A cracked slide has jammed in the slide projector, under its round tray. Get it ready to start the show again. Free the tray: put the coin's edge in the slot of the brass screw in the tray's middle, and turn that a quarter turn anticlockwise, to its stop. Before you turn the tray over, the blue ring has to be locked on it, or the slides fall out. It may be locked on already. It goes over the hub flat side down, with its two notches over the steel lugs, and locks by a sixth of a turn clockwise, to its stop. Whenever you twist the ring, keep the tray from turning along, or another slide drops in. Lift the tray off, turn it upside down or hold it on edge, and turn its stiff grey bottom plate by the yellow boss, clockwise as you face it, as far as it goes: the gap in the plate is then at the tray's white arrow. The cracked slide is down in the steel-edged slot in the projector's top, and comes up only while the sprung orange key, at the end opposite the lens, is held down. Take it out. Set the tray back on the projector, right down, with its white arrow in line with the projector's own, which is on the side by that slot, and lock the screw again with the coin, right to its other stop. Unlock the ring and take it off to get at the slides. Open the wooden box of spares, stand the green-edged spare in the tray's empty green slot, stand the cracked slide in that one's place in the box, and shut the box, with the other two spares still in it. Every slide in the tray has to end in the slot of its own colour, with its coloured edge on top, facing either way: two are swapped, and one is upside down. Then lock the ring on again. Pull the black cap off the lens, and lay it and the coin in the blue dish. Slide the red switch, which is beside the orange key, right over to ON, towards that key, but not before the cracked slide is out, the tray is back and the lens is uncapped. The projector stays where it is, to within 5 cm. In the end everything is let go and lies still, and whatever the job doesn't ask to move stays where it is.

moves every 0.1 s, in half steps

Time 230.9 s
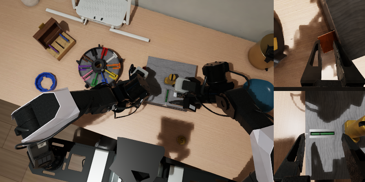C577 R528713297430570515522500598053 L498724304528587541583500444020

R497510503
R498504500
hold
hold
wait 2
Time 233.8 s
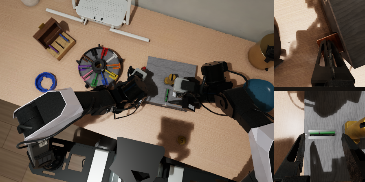C577 R528714297430570515521500598053 L498729305530585543583499444003

L493516495497500505500
L495514495
L497510495
L497506497
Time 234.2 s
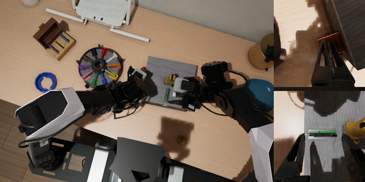C577 R528714297430570515521500598053 L498730305529586542583499445003

L497504497
L497504497
L497504497
L495504497
L496504499
L498504498
L497504497
L497504497
L498504498
L498504498
R498504500 L498504498
R497508503 L498504498
R492516502 L498504498
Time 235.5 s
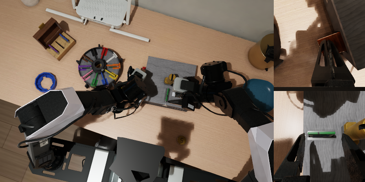C577 R527714298430570516521499598053 L498730305529586542583499445003

R492520502 L498504498
R494520499 L498504498
R498512500 L498504498
R498512498 L498504498
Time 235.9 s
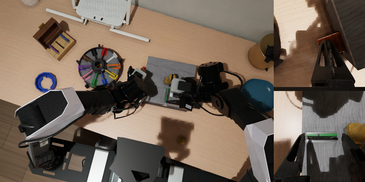C577 R526717298430570516520499598053 L498730305529586542583499445003

R494512501 L498504498
R494516499 L498504498
R496514499 L498504498
R498508498 L498504498
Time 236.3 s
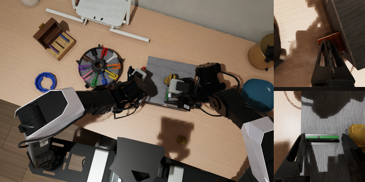C577 R525720298430570515520499598053 L498730305529586542583499445003

L497504497
L498504498
L498504498
L498504498
L498504498
L498504498
L497504497
L497504497
L498504498
L498504498
L498504498
L498504498
R500500500500498498487 L498504498
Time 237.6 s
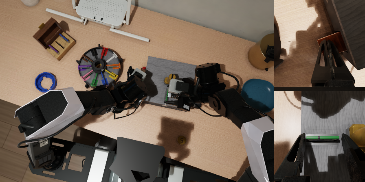C577 R525720298430570515521499598053 L497730305529586542583499445003

R500500500500498498487 L498504498
R500502500498500500492 L498504498
R500500500500500500495 L500504498
R502500500500500500495 L500504498
R500500500500500500495 L498504498
R500500502500500500505 L498504498
L498504498
L498504498
L498504498
L498504498
L498504498
L498504498
L500504498
L500504498
L498504498
L498504498
L498504498
L498504498
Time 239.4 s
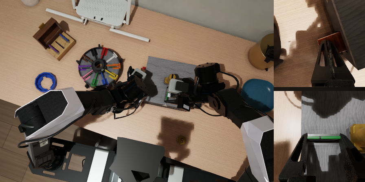C577 R525720298431571515521500598045 L497730305529586542583499445003

R500494498 L498504498498500500522
R500488498 L498504498498500500522
R500470500 L505504495498502500512
R500452502 L512504489498504498500
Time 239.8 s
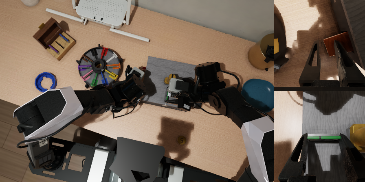C577 R525718298431571513520501598045 L495730307527586544584501446023

R498434502 L512504489498506498500
R497420505505500503500 L512504489498506498500
R491414508501502506500 L512494489498504498500
R488412511500504508500 L512486489498504498500
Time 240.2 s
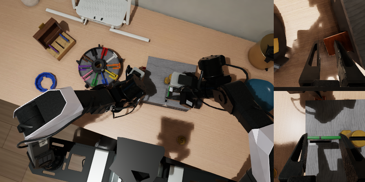C577 R524706299430570513522503598045 L495730306526586543584501446023

R488424509500504508500 L512482491497504497500
R479418517495508515500 L507460492503504493500
R471406525488510521500 L500438492509502492500
R462414533485510524500 L485426489522502489500
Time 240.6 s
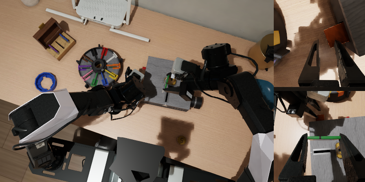C577 R520690303423563513527514595045 L493726303526587542583503444024

R459428538481512527500 L473426487533502485500
R457452538479510527500 L471426488541504481500
R457466538479508527500 L476418493544504478500
R455482538477506525500 L485420499544502478500
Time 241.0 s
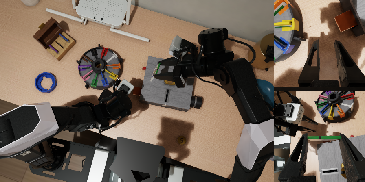C577 R512681310413549509530536589045 L486719300529574560581514443024

R455492538477504525500 L493422506544502476500
R455512538476502524500 L505426515544504476500
R455524538474502524500 L509428523542502479500
R462544531478500519500 L519434531539500479500
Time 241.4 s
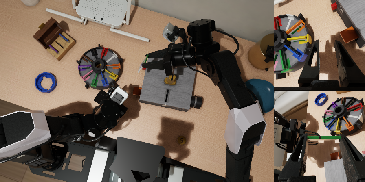C577 R503684318406535503524556579045 L486710302538552576580524445024

R472552522485498514500 L523442532533500483500
R479550515486498511500 L523452530527498484500
R487528507493498506500 L515466521516496488500
R492522502497500503500 L514468519514498489500
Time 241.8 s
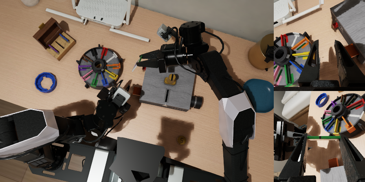C577 R499693321405530500520564574045 L489706305541541582580527447024

R492518502497500505500 L515464521516498488500
R494516499 L513464522514496487500
R496514501498498502500 L512468520512496489500
R496512499 L510466518512498489500
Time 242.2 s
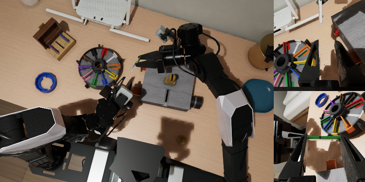C577 R498697322404528499518566573045 L491704308542534584580530448024

R496512501 L508468517510498490500
R496508501498500502500 L508468517510498490500
R496508501 L508466517510498488500
R498510498 L508466517510496488500
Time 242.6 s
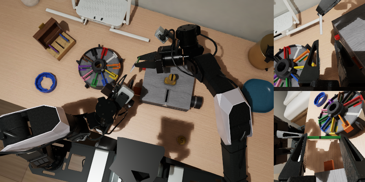C577 R498700323404527499518567572045 L492703309543531585580531449024

R498504498 L505468513508496490500
R500496498 L504470509506496490500
R500492498 L502470508506496489500
R500492498 L502470508506498489500
